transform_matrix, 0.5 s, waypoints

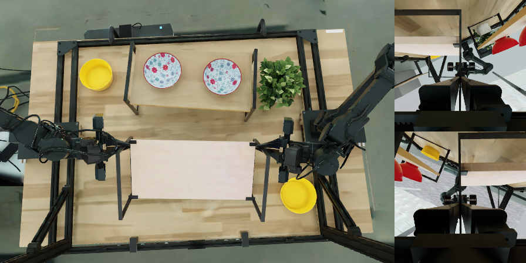R -75 -207 178, 19 95 -25, -91 7 -41, 3. L -54 189 198, 4 -96 -28, 91 -9 41, 3. Camera -185 -20 1029, 19 0 -98, -5 -100 -1
right matrix: 0.368 -0.911 0.187 -0.075 -0.303 0.073 0.950 -0.207 -0.879 -0.406 -0.249 0.178; gripper: 0.003
left matrix: 0.422 0.906 0.037 -0.054 0.269 -0.086 -0.959 0.189 -0.866 0.415 -0.280 0.198; gripper: 0.003

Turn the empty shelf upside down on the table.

right matrix: 0.203 -0.967 0.157 -0.073 -0.341 0.080 0.937 -0.207 -0.918 -0.243 -0.313 0.154; gripper: 0.000
left matrix: 0.273 0.962 0.009 -0.048 0.334 -0.086 -0.939 0.188 -0.902 0.259 -0.345 0.175; gripper: 0.000
